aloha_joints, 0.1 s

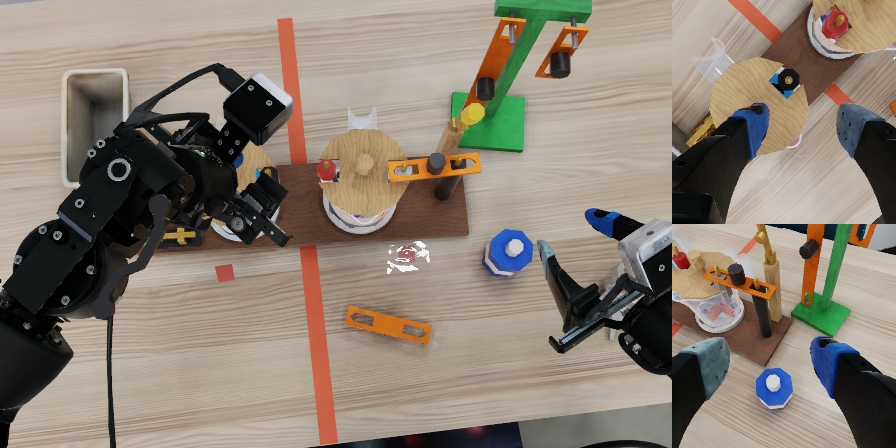R joints -43 41 21 104 36 27 -1, 246 -249 192, 84 37 -40, 40 -92 0, 48. L joints -51 -28 59 85 -55 -3 68, 349 32 179, 28 -35 -89, -77 -64 1, 41. Camera 132 -15 817, 24 -4 -97, -15 -99 0
[-0.891, -0.496, 1.030, 1.485, -0.967, -0.058, 1.191, 0.45, -0.749, 0.719, 0.364, 1.813, 0.631, 0.477, -0.015, 0.52]

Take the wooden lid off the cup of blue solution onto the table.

[-0.954, -0.539, 1.023, 1.389, -1.020, -0.172, 1.264, 0.45, -0.749, 0.719, 0.364, 1.813, 0.631, 0.477, -0.015, 0.54]
